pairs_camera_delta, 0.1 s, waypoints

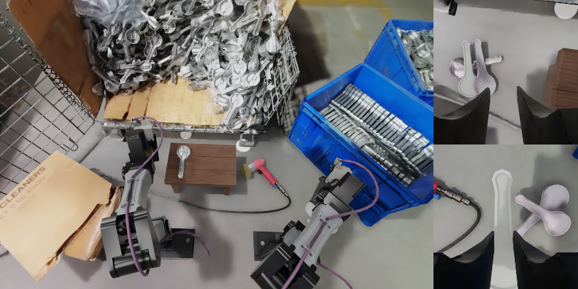R 375 193 855, 27 -7 96, 89 40 -22, 21. L -268 27 913, -19 -34 92, 98 -10 16, 32. Camera 1006, 0 -51 -86

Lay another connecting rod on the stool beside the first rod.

R: position x=-33 y=-18 z=-10 rotation rx=+0.1 ry=+0.3 rz=+0.3 grip=-21 | L: position x=-39 y=-11 z=+17 rotation rx=-5.0 ry=-2.0 rz=+5.0 grip=-1
